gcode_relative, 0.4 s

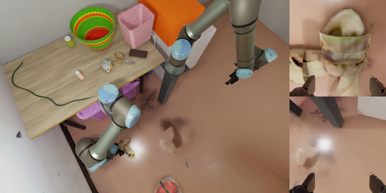R -307 -546 774, 11 26 -96, 32 -92 -22, 88. L -187 453 76, 9 -54 -83, 99 17 0, 88. Camera -349 259 1777, 28 -19 -94, -57 -82 0

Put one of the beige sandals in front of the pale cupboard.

T2 G91 G1 X4.5 Y-11.8 Z-18.1 A1.6 B0.2 C0.7 S87.6
